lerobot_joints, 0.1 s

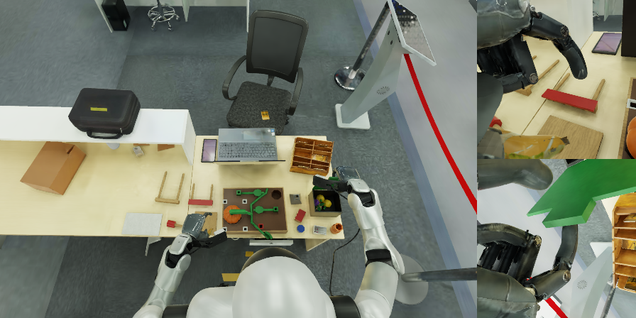R joints -47 -41 22 -84 34 43 22, 503 -404 220, 11 1 -99, 99 -4 11, 32, tips 27 107 127, 18 146 136, 2 107 74, -20 110 78, -39 109 74. L joints -5 17 -19 -119 -51 -28 17, 342 173 180, 17 -35 -92, -98 -7 -16, 56, tips 55 -102 121, 63 -164 129, 28 -105 68, 7 -114 72, -12 -119 68. Camera 79 48 1291, 46 -1 -89, -4 -100 -1
{"right_j1.pos": -46.6, "right_j2.pos": -40.7, "right_j3.pos": 22.1, "right_j4.pos": -83.6, "right_j5.pos": 33.7, "right_j6.pos": 42.6, "right_j7.pos": 22.4, "right_grip.pos": 35, "right_thumb_x.pos": 26.8, "right_thumb_y.pos": 107.4, "right_thumb_z.pos": 126.7, "right_index_x.pos": 18.1, "right_index_y.pos": 145.7, "right_index_z.pos": 135.9, "right_middle_x.pos": 2.0, "right_middle_y.pos": 107.0, "right_middle_z.pos": 74.1, "right_ring_x.pos": -19.5, "right_ring_y.pos": 109.9, "right_ring_z.pos": 77.6, "right_little_x.pos": -39.4, "right_little_y.pos": 108.5, "right_little_z.pos": 74.1, "left_j1.pos": -4.7, "left_j2.pos": 16.6, "left_j3.pos": -18.8, "left_j4.pos": -119.2, "left_j5.pos": -50.6, "left_j6.pos": -28.1, "left_j7.pos": 16.9, "left_grip.pos": 58, "left_thumb_x.pos": 55.3, "left_thumb_y.pos": -101.7, "left_thumb_z.pos": 120.7, "left_index_x.pos": 63.0, "left_index_y.pos": -163.9, "left_index_z.pos": 128.6, "left_middle_x.pos": 28.4, "left_middle_y.pos": -105.1, "left_middle_z.pos": 67.7, "left_ring_x.pos": 7.3, "left_ring_y.pos": -114.3, "left_ring_z.pos": 71.9, "left_little_x.pos": -12.5, "left_little_y.pos": -119.5, "left_little_z.pos": 68.1}

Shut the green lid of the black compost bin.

{"right_j1.pos": -31.8, "right_j2.pos": -44.7, "right_j3.pos": 17.3, "right_j4.pos": -95.8, "right_j5.pos": 35.0, "right_j6.pos": 30.9, "right_j7.pos": 24.1, "right_grip.pos": 33, "right_thumb_x.pos": 26.8, "right_thumb_y.pos": 107.4, "right_thumb_z.pos": 126.7, "right_index_x.pos": 18.1, "right_index_y.pos": 145.7, "right_index_z.pos": 135.9, "right_middle_x.pos": 2.0, "right_middle_y.pos": 107.0, "right_middle_z.pos": 74.0, "right_ring_x.pos": -19.5, "right_ring_y.pos": 109.9, "right_ring_z.pos": 77.6, "right_little_x.pos": -39.4, "right_little_y.pos": 108.5, "right_little_z.pos": 74.1, "left_j1.pos": -4.7, "left_j2.pos": 16.6, "left_j3.pos": -18.8, "left_j4.pos": -119.2, "left_j5.pos": -50.6, "left_j6.pos": -28.1, "left_j7.pos": 16.9, "left_grip.pos": 61, "left_thumb_x.pos": 55.3, "left_thumb_y.pos": -102.3, "left_thumb_z.pos": 120.4, "left_index_x.pos": 62.8, "left_index_y.pos": -163.1, "left_index_z.pos": 128.8, "left_middle_x.pos": 28.4, "left_middle_y.pos": -105.1, "left_middle_z.pos": 67.7, "left_ring_x.pos": 7.3, "left_ring_y.pos": -114.3, "left_ring_z.pos": 71.9, "left_little_x.pos": -12.5, "left_little_y.pos": -119.5, "left_little_z.pos": 68.1}
